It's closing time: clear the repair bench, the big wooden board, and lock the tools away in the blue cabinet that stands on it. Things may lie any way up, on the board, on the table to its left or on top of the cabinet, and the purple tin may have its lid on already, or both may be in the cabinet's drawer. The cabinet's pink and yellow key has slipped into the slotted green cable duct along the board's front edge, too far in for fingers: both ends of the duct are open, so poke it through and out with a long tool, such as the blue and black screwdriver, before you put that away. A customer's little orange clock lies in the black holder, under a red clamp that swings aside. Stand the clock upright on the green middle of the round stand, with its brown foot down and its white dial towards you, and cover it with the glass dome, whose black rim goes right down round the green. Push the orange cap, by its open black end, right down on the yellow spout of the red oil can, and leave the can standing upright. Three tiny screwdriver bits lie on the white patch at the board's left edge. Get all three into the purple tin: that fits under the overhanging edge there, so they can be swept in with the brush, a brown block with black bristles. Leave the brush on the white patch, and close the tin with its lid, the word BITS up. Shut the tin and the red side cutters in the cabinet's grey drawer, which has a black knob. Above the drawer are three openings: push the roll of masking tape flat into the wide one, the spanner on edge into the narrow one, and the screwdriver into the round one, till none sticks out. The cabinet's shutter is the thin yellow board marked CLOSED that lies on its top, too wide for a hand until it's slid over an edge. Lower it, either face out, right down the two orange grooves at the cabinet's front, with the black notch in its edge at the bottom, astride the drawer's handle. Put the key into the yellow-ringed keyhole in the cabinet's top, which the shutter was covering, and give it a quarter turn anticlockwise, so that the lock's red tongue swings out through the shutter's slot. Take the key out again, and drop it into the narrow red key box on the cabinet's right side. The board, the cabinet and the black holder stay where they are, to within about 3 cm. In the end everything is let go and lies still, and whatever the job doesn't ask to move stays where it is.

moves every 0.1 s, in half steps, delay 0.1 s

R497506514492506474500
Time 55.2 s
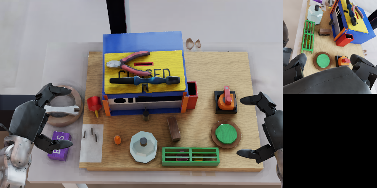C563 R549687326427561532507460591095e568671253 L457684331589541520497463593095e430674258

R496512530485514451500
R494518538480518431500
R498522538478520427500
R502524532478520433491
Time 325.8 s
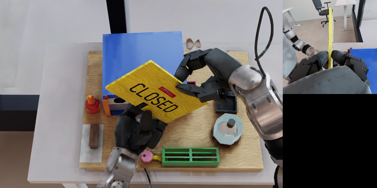C563 R513651332410538478483517597004e561647287 L500671329533407516497516599009e465689263

L500500498502502500514
L494520496502502500510
L488540493502502500508
L464544494501498520506
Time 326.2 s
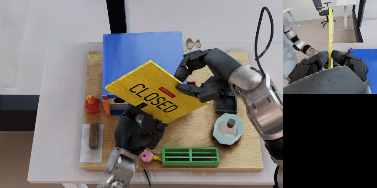C563 R513651332410538478483517597004e561647287 L500672328533407515498515599021e464689262

L447532493504496540506
L436510494508494560505
L440496496510496568505
L434490498510494572505
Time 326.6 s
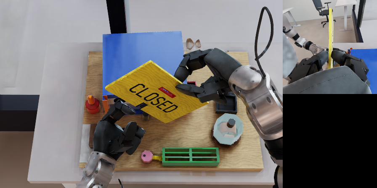C563 R513651332410538478483517597004e561647287 L490678327554417514492512599022e455688260

L434490498510496570505
R487498513497498484499 L428492498510494570505
R472494528492494468499 L430492498510492570505
R470504536493494454499 L426492500510490572505
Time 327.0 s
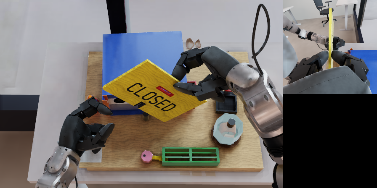C563 R510649332412541475481518597004e559645289 L478677326584446512488503599022e439681259

R480522539493500448499 L424490501510492572505
R486532535499500448499 L422490503512492573505
R486528535505502448499 L420490503512490573505
R492530535509504447499 L420488505514490573505
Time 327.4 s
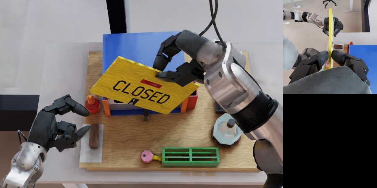C563 R504650337428563470481524595004e548634295 L466677325598485512487492599022e427671257

R494528532513506449499 L418486505514490573505
R496528532519506451499 L418484505514490573505
R496528532521508451499 L416482505514490573505
R496528532525508450499 L416480507516490575500
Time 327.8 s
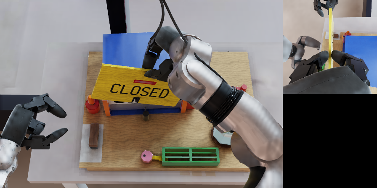C563 R499655341449582474486522597004e538630297 L453677324595527514490483598022e421659255

R500528534527510452499 L414478509516490575500
R508528530524510463499 L416478509517492577500
R514526525520510473499 L414476509519492577500
R515514519515508483499 L441474512515494551500
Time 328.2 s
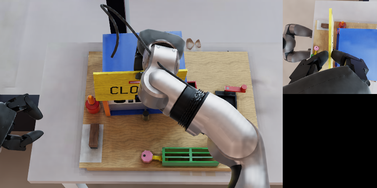C563 R496662344470594485490513599004e530631298 L439677323572567519498475597022e418649252

R515506513510506491499 L467474514514496527500
R515498511506506494499 L483474515511496511500
R513498509506506496499 L485478513509496510500
R513496509506506496499 L485480511506498508500
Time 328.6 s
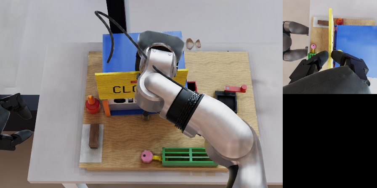C563 R496663345472595487492511599004e529632298 L437676324566572521500472596022e418646252

R513496509506504496499 L485480511506498508500e500502500
R510496507504502496499 L488484509506498506500
R506498506 L492490506
R504498504 L494498502
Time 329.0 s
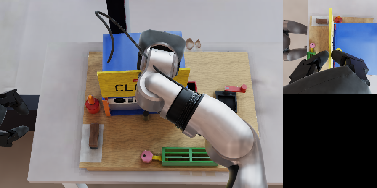C563 R497663345474596489493510599004e529632298 L435674325563574524500469595022e418646252

hold
hold
hold
hold
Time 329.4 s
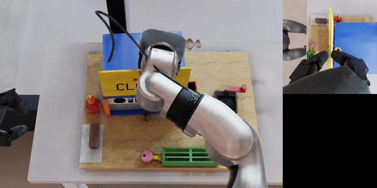C563 R498662346474596490493509599004e529632298 L435674325563574524500469595022e418646252

hold
R500506500
R500512502
R502514502
R500516502500502500499
R498518500
R498516498
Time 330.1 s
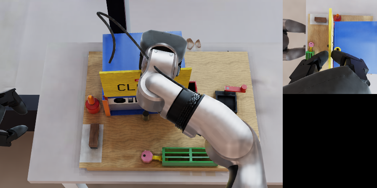C563 R498664346475596490494509599004e529633298 L435674325563574524500469595022e418646252

R500516500
R498516498
R498516498
R494516498
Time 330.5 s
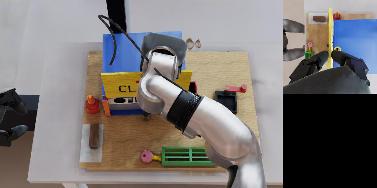C563 R499667346475596490495509600004e529634298 L435674325563574524500469595022e418646252

R494518498
R494516498
R498510498
R498506498
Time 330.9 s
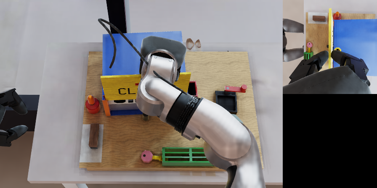C563 R498669346475596490495509599004e529636298 L435674325563574524500469595022e418646252

R498504498
R498504498
R498504498
hold
R498522500
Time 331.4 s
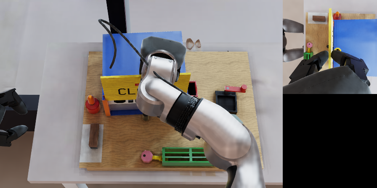C563 R498669346474596490495509599004e529636298 L435674325563574524500469595022e418646252

R498542500
R500554500
R500550502
R498532502
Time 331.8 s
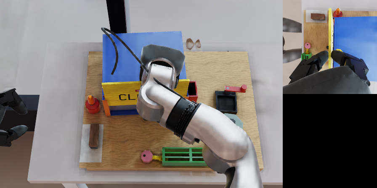C563 R498677346474596490495509599004e529641298 L435674325563574524500469595022e418646252

R498528502
R498526502
R498528502
R498520502
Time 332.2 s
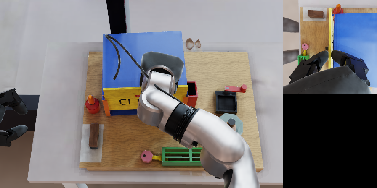C563 R498682346474596490495509599004e529645298 L435674325563574524500469595022e418646252

R498514502
R498514500
R498514500
R498516500
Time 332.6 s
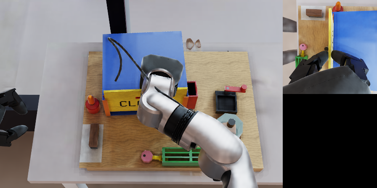C563 R498685346474596490495509599004e528647298 L435674325563574524500469595022e418646252

R498516500
R498512500
R498506500
hold
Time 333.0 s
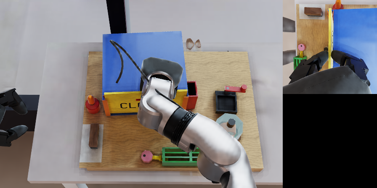C563 R498688346474596490495509599004e528648297 L435674325563574524500469595022e418647252

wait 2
R500502500500500500519 L540522496494502498500
R500500500500500500519 L582542491488504499500
R500500498500500500513 L611564481480504497500
R500500498498500500510 L613574475476504497500
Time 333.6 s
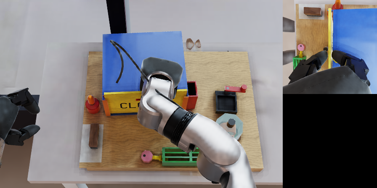C563 R498688346474596491495508600010e528648298 L443676326564574522502470595022e419648255

R500480498498500500508 L611582473474504500510
R502458500500500500506 L609580474474504502510
R522446499505488490506 L609578474476504503514
R540448494507478480505 L607578472474504506512
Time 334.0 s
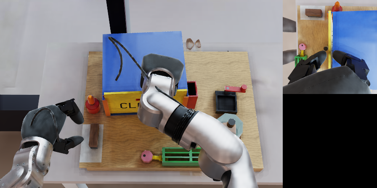C563 R499683347475596491494508600013e530645298 L464687323568573511503481598026e423659265

R563464488514464463505 L605574474478506505510
R578476489519456453505 L607572474478506505508
R583484487521448449512 L605574474478506505507
R575488484519444447512 L601572478480504507506
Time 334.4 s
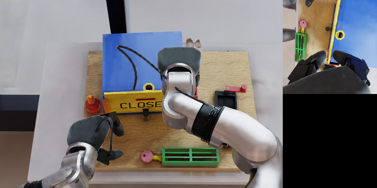C563 R512677346497600498477502597014e542639297 L485698320569572499507494600032e435671275

R577486485519444447517 L561548484488504507506
R575486486521444447515 L521528491494502506505
R580484489521446449512 L500508494500502506505
R580486489521446449509 L504502496502504502505
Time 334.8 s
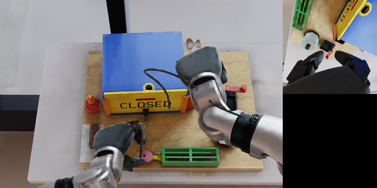C563 R529674344528595514448503585024e555632292 L495705318568573493508502600033e444676279

R550490493514464467507 L506500494502504502505
R514498495505480486506 L508500494502504502505
R494500500502492498506 L506498496502504500505
R498494504502500500506 L504498498500502500505
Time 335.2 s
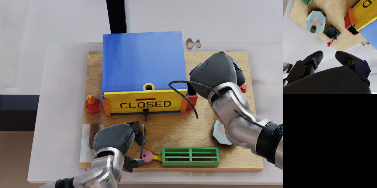C563 R537673343540587527433508574027e562629286 L495706318567574493508502600033e444676279

R500494504502502500505 L504498498500502500505
R500494502502502502505 L502500498500500500505
R502496502502502502505 L502500498500500500505
R500496502500500502505 L500500500500500500505
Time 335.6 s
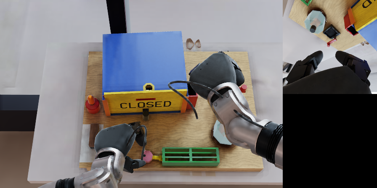C563 R537673343540587528433508573027e562629286 L495705317567574493509501600033e444676279

R500496502500500502505 L500500500500500500505
R500498502500500500505 L500500500500500500505
R500498502500502500505 L500500500500500500505
R502500500500502500505 L500500500500500500505
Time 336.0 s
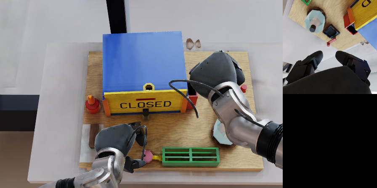C563 R537672343540587528433508573028e562629286 L495705317567574493509501600033e445676279

R500500500500500500505 L500500500500500500505
R500500498500500500505 L500500500500500500505
R500502498500500500505 L500500500500500500505
R500502498500500500505 L502510500500500500505
R500500500500500500505 L506518500500500500505
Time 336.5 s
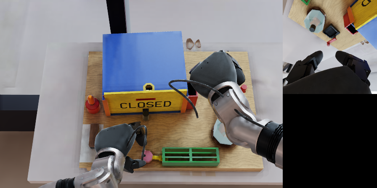C563 R537672343540587528433507574028e562629286 L496705317567574493509501600033e445676279

R500502500498500500505 L506522500500500500505
R500502500498500500505 L504516500500500500505
R500500500500500500505 L504514500500500500505
R500500500500500500505 L506516500500500500505
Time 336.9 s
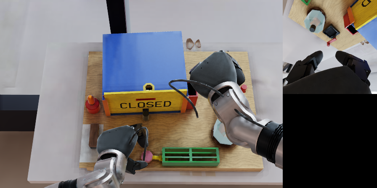C563 R537672343540587528433507574028e562629286 L496708317567574493509501600033e445677278

R500500500500500500505 L506518500500500500505
R500500500500500500505 L504518498500500500505
L502514498500500500505
L502508500498500500505
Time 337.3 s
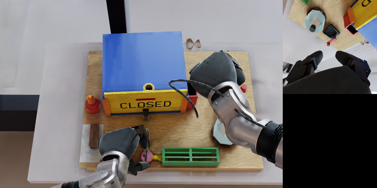C563 R537672343540587528433507574028e562629286 L497710317567574493509501600033e446678278

L502504500498500502505
L500502500498500502466
L500502498500500500466
L500502498500500500477
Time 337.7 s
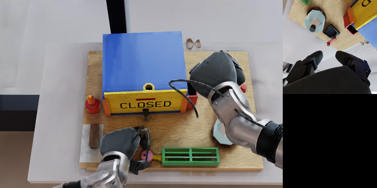C563 R537672343540587528433507574028e562629286 L498711317567574493509501600025e447678278

L500502498500500500479
L500502500500500500479
L500502500500500500479
hold
hold
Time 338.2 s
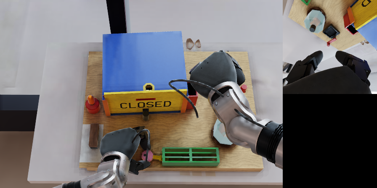C563 R537672343540587528433507574028e562629286 L498711317567574493509501600025e447678278

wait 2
L484496499500500506490
L470488500501500510490
L462476502501500512490
L466466508502500508490
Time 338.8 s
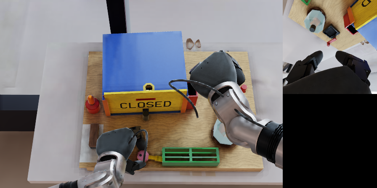C563 R537672343540587528433507574028e562629286 L494710317564577493509501600025e445677278

L475442516508506508490
L485422521512512507490
L495404524525524513490
L505398522533536518490
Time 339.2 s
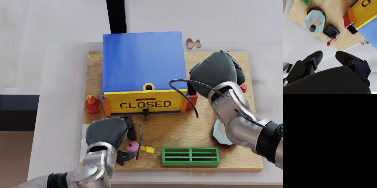C563 R537672343540587528433507574028e562629286 L489700321558581496514495599025e440670282

L509406521537542524490
L511414523542544526490
L512428525542544526490
L508434530544544525490
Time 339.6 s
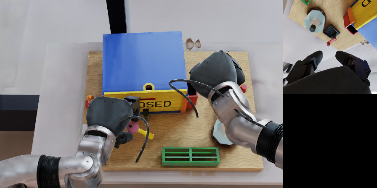C563 R537672343540587528433507574028e562629286 L490683326546589504539476589025e437656289

L510440529544544525490
L508444532546544525490
L508448534548544527490
L508452536548544527490
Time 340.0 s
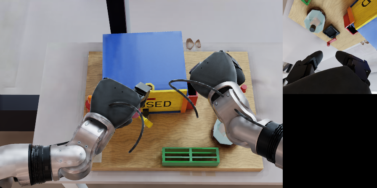C563 R537672343540587528433507574028e562629286 L492674331534592516565464567025e435646289

L506456538548542527490
L504460540548542527490
L504464540548542527490
L502468540548542525490
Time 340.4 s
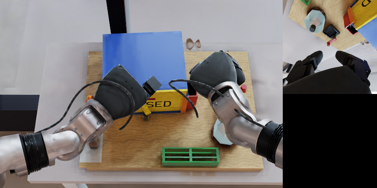C563 R537672343540587528433507574028e562629286 L494668336526591533586462535025e434641289

L502476540548542525490
L504478540548542525490
L504484540548542525490
L502490540548542525490
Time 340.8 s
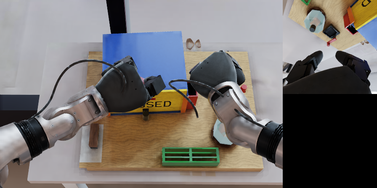C563 R537672343540587528433507574028e562629286 L495666342524583550596472501025e436639291

L502506542548542525490
L501522544550540525490
L496534538539528518490
L494542530527516510490
